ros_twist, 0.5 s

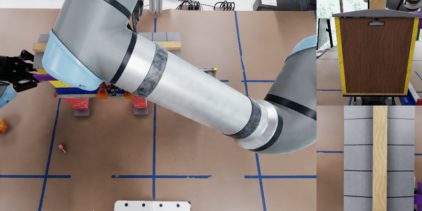R 505 100 382, 1 0 -100, -100 -2 -1, 19. L 503 315 236, 2 -94 -34, -100 -2 -1, 21. Camera 188 -17 806, 35 -1 -94, -1 -100 1

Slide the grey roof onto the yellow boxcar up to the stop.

right_twist: {linear: {x: 0.001, y: 0.002, z: 0.000}, angular: {x: -0.01, y: 0.00, z: 0.00}}
right_gripper: {position: 0.034}
left_twist: {linear: {x: 0.000, y: 0.000, z: 0.000}, angular: {x: 0.00, y: 0.00, z: 0.00}}
left_gripper: {position: 0.038}
